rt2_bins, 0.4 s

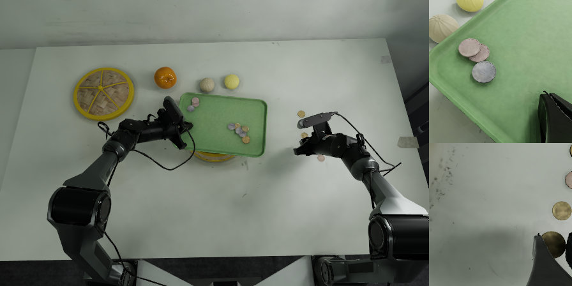R 377 -272 59, 42 15 -90, 33 -95 -1, 23. L 433 104 81, 38 -65 -66, -86 -51 0, 0. Camera 55 14 912, 36 1 -93, -2 -100 -2

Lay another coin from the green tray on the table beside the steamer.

0 127 119 106 128 128 134 205 128 128 128 128 128 128 255
